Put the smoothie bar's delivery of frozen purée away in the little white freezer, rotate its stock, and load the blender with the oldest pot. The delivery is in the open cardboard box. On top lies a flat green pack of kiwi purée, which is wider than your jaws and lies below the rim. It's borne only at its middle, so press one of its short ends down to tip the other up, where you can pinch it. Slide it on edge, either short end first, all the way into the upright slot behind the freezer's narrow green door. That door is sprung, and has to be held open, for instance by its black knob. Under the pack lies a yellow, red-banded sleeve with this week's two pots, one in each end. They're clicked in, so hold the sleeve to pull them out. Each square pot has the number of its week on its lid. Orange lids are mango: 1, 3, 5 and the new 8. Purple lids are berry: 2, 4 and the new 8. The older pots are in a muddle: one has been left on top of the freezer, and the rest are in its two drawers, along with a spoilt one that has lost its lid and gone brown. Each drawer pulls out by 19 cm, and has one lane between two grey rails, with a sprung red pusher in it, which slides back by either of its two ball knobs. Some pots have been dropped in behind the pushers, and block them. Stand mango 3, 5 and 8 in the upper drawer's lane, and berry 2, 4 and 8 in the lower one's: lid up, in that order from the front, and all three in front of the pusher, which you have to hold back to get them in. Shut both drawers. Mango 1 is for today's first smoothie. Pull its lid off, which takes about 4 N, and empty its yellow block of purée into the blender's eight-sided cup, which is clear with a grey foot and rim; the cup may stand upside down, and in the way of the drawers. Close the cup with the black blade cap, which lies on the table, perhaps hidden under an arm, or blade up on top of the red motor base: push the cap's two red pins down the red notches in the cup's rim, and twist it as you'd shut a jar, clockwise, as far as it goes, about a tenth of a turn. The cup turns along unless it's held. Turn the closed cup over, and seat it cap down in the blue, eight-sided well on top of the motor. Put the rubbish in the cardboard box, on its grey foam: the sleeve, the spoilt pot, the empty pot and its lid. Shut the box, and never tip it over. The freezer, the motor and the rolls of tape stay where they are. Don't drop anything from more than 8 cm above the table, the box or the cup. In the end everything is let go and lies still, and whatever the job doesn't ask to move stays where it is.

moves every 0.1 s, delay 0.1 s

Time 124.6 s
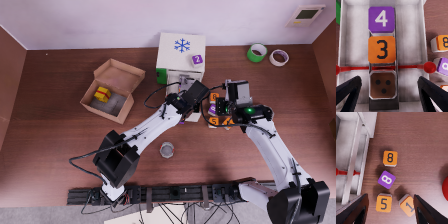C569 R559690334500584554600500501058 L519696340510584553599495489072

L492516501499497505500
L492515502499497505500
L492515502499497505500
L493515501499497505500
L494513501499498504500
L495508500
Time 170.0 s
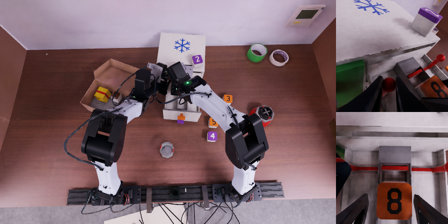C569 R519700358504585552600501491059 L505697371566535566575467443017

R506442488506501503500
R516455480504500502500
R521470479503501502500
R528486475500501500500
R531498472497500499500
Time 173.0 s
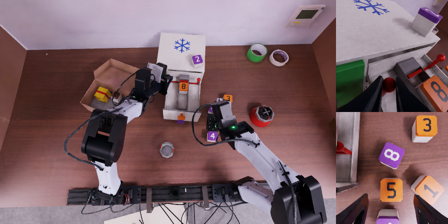C569 R554709322504586550600500491059 L505697371566535566575467443017

R500515499496500500500
R499512499497500500500
R499510499
R499509499497500500500
R499508499497500500500
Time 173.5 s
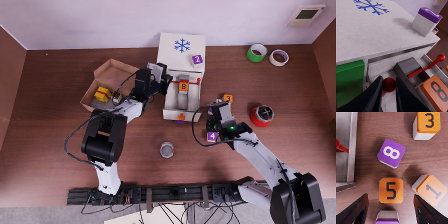C569 R554711322505587550600500491059 L505697371566535566575467443017

R499508500
R499506500
R499503500
hold
hold
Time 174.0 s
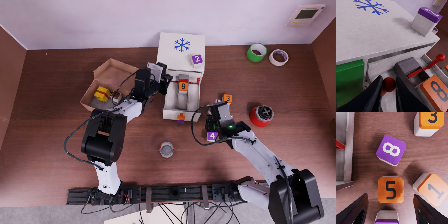C569 R554713322505588548600499491059 L505697371566535566575467443017

hold
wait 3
R501506504
R501511506
R502515505
R502513500
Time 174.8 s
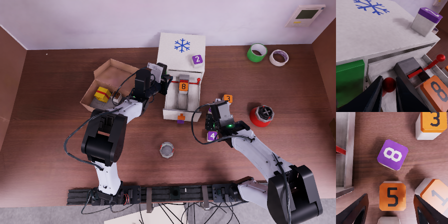C569 R554714324504587549600501490059 L505697371566535566575467443017

R502512498
R501511498
R501512497
R501512496
R501511496
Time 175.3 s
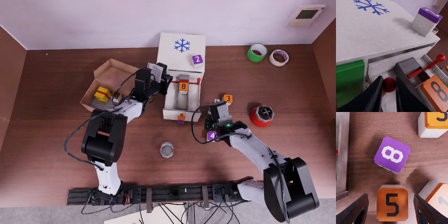C569 R554718325504587549600501490059 L505697371566535566575467443017

R501509496
R501506496
R501504497
R501503497
R501503497
R501503497
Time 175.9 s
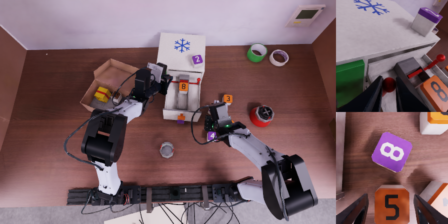C569 R554720324504588548600501490059 L505697371566535566575467443017

R501502498
hold
hold
hold
hold
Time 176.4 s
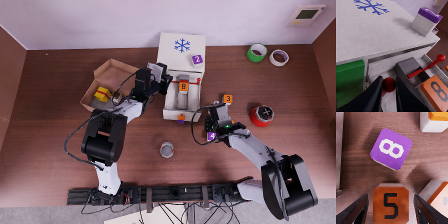C569 R555721324504588547600500491059 L505697371566535566575467443017

R500500500500500501461
R500500500500500501461
R499500500500500501481
R499500500500500500481
R499500500500500500481
R497481506503500501490
R495463513506500502490
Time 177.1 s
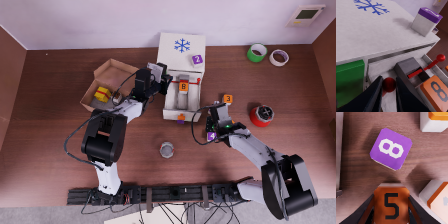C569 R555721324504588547600500491040 L505697371566535566575467443017

R495440514507500503490
R494421518509500503490
R493410518510500503490
R493410516510500503490
R487420518508500503490
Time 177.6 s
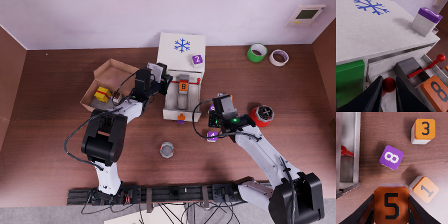C569 R554702324504589545600500491040 L505697371566535566575467443017

R481429521508501502490
R471449525506501502490
R464469526504501501490
R467481524502502500490
R467486524502503499490
